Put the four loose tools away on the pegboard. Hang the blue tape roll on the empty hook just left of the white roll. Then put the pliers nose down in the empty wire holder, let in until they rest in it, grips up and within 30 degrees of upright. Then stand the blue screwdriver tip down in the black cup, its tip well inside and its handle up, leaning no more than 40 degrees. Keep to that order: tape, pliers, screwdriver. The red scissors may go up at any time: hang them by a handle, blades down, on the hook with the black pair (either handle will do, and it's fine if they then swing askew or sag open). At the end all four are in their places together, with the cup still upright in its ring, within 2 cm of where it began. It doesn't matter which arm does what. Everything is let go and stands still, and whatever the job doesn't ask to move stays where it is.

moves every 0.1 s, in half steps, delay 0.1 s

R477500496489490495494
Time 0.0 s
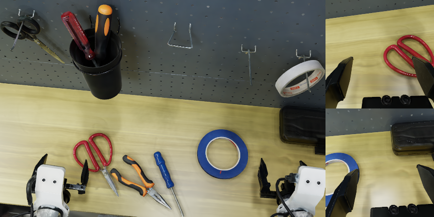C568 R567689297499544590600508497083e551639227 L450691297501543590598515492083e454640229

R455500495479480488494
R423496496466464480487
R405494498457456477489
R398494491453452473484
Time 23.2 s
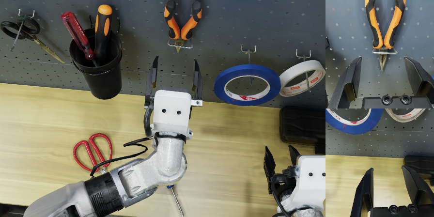C568 R556658295491539592600503508040e557637209 L509630320505500600600499495058e465629258

L485612439431486477494
L484616441429484476500
L484620443429482476494
L484622441427482476500
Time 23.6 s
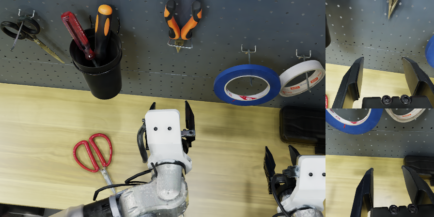C568 R556658295491539592600503508040e557637209 L507648310499537593599488506052e464634252

L484624441427482476494
L481626440425482476500
L483626437427482476494
L485626437427484476500
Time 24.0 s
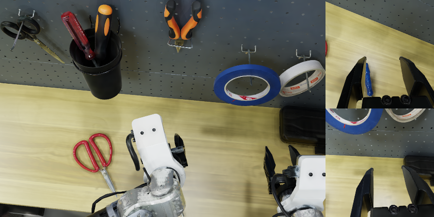C568 R556658295491539592600503508040e557637209 L504671300498577564594480526045e465637246

L488616449440486480495
L492608463450488483500
L496582482471494491500
L498560496485496496500
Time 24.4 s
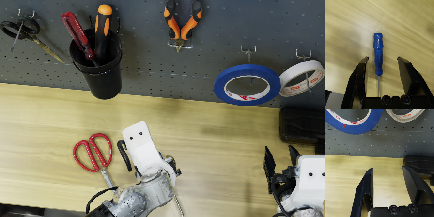C568 R556658295491539592600503508040e557637209 L502689294503592539590481539041e467637246

L500534498
L498516496
L500504496
hold
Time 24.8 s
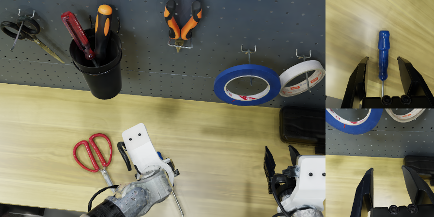C568 R556658295491539592600503508040e557637209 L502693295503593536590482540041e470636247

hold
hold
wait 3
L505520508
L510540515
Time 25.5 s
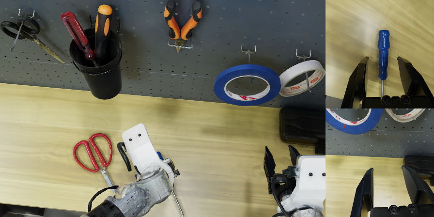C568 R556658295491539592600503508040e557637209 L503694295504593537589480540041e472635248

L500548516
L485548514499498506500
L483532506
L480520498499498506500
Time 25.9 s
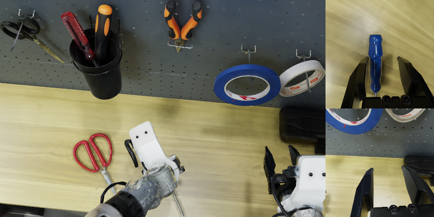C568 R556658295491539592600503508040e557637209 L505699298505593537589479539041e478632252

L482510498498498504467
L490502503500500502467
L492502501500500502480
L496500502500502502489
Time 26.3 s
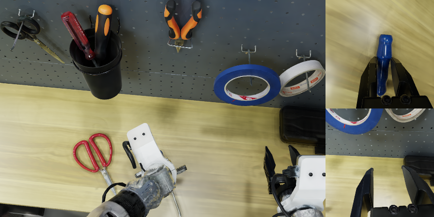C568 R556658295491539592600503508040e557637209 L504701297504593536589480541019e480631253

L496468502500502502489
L496436500500500502489
L512420503
L529422505503504494490
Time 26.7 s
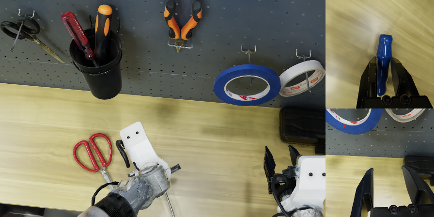C568 R556658295491539592600503508040e557637209 L500696297500594535589484542019e473634251

L516454502
L508478501
L504494500
L504498500
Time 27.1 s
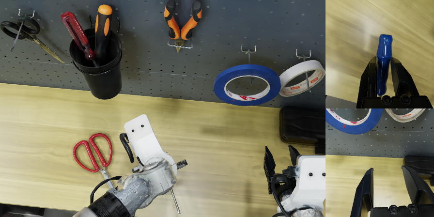C568 R556658295491539592600503508040e557637209 L503689297502593537590483540019e470635250

L504496500
L502496500
L502498500
L500500500
hold
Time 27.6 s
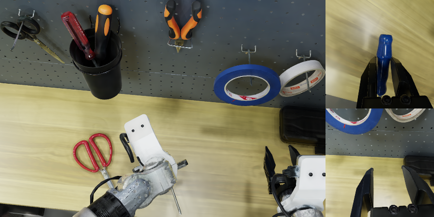C568 R556658295491539592600503508040e557637209 L503689297502593536590482540019e470635249

hold
L500470498512504497490
L502438496523508493490
L509390493541516487490
L517358494555522486490
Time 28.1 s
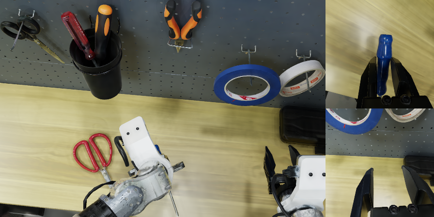C568 R556658295491539592600503508040e557637209 L502683296505590542590477538019e465637246

L517340494561522483490
L517336492561522483490
L508338495561518487490
L498340498561516491490
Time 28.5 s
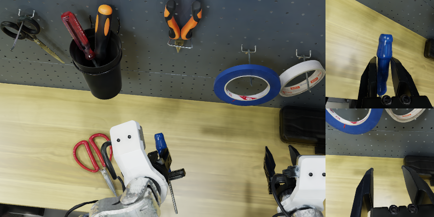C568 R556658295491539592600503508040e557637209 L503658294520570568590460515019e456637241

L485344506562510497490
L475346513561506501490
L462350524561498507490
L451354532562492511490
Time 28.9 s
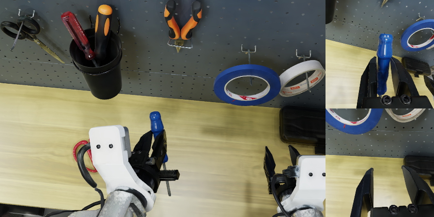C568 R556658295491539592600503508040e557637209 L500629296526538589591459491019e448633245

L440362541560486518490
L435366545559482520490
L429368550559478522490
L425370552559476522490
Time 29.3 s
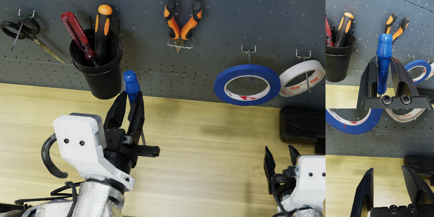C568 R556658295491539592600503508040e557637209 L492609302518510598595472485019e443626251

L426378560557476520490
L427388570552476518490
L449428584536482512490
L468466594521486506490
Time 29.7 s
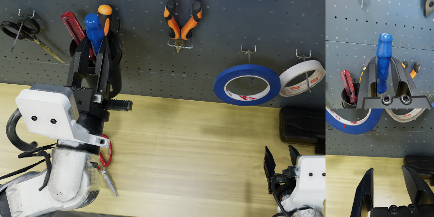C568 R556658295491539592600503508040e557637209 L482590312509481598599489488019e439619255

L481494581510490501490
L485504562504492502490
L485498532504494500490
L486492516504496500490
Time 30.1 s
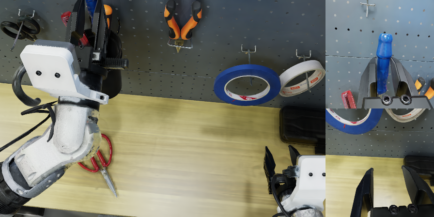C568 R556658295491539592600503508040e557637209 L481590325507476597599491491019e442618258

L487490506504496500490
L486490504504496500490
L486490504504494500490
L486490504504494500490
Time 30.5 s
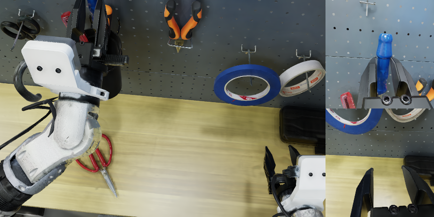C568 R556658295491539592600503508040e557637209 L481590325507476597599491490019e442618259

L488490503504494500490
L492490503
L494492501
L498496500
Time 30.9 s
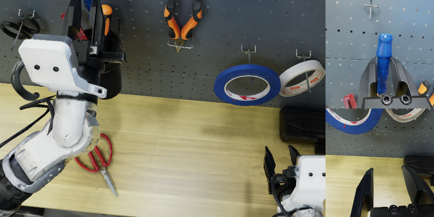C568 R556658295491539592600503508040e557637209 L480589326505475597599491492019e442618259

hold
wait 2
L500522496500492500490
L499542494502482502490
L501570494500484504490
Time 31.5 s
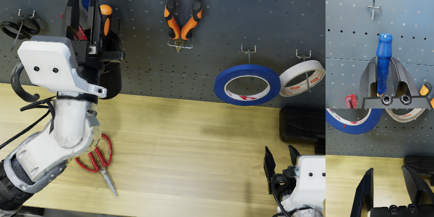C568 R556658295491539592600503508040e557637209 L479591325500474597600490497019e443620258

L502582496496492504490
L502582496
L506576495
L506566495498502502490
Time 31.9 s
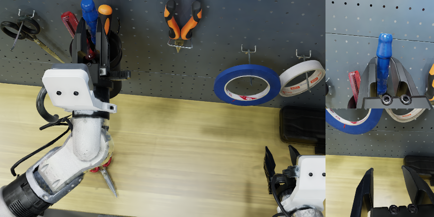C568 R556658295491539592600503508040e557637209 L479603325496476597600492502019e445625255

L506558497
L506548497496502500490
L506544497
L506528495
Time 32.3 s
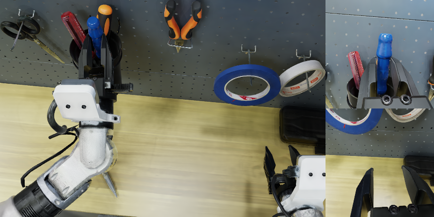C568 R556658295491539592600503508040e557637209 L479613325496477597600492502019e446628252

L506516497
L508508497
L508508497
L508508497
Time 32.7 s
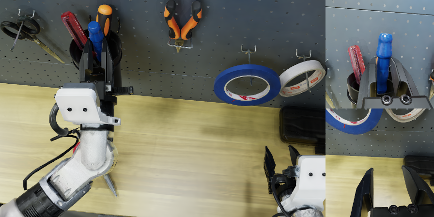C568 R556658295491539592600503508040e557637209 L479614325496477597600492503019e447629251

L508508497
L506506497
L502504498
hold
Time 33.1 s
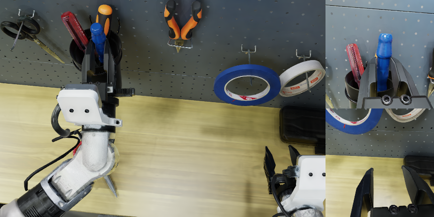C568 R556658295491539592600503508040e557637209 L479615324497477597600492502019e447629251

hold
hold
hold
L500500500500500500520
L500500500500500500520
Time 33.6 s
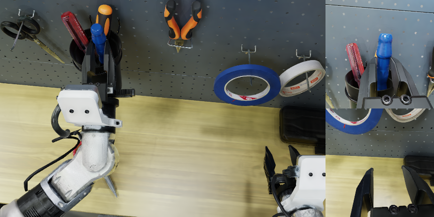C568 R556658295491539592600503508040e557637209 L480615324497477597600492502021e447629251

L500500500500500500515
hold
L501500472
L502502441
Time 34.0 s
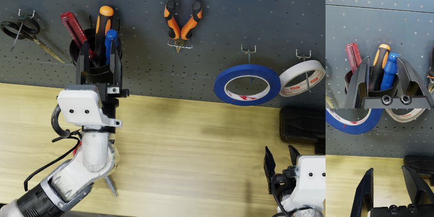C568 R556658295491539592600503508040e557637209 L479616323497478597600492501037e446629249

L503514413492498499500
L503524403483496496500
L500562424461492490500
L498592446442488484500
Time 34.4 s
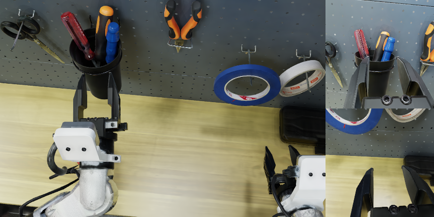C568 R556658295491539592600503508040e557637209 L479620310494485599599491504037e442631243

L494618464428484482500
L494626464424484482500
L490628465422484482500
L490630465421484480500
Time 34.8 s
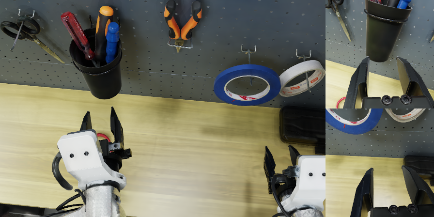C568 R556658295491539592600503508040e557637209 L478640302485532593596484521037e444634238

L490632463419484481496
L490634461420484483500
L489634459420484483500e528512501
L491632459420484483500e529510509
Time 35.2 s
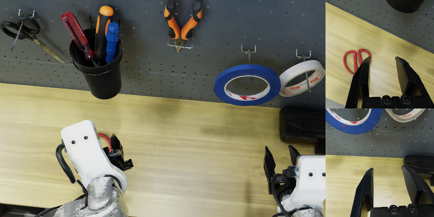C568 R556658295491539592600503508040e557637209 L476661297483572567592487537034e448636239

L489630459420484483500
L489628457420484483500
L492622461432484483500
L494616464444488484500
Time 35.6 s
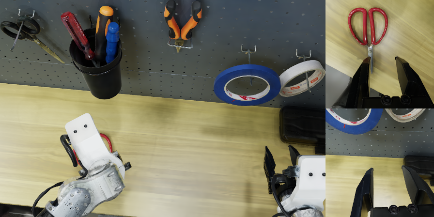C568 R556658295491539592600503508040e557637209 L474682293486595528587498550034e453636243

L493590477467492492500
L494566485481498496500
L499536490492500499500
L499518494
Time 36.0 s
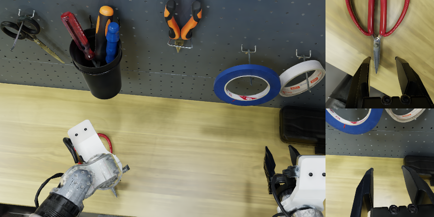C568 R556658295491539592600503508040e557637209 L473694291490598514585501553034e456635247

L504506496
L504504496
L504504496
L504504496
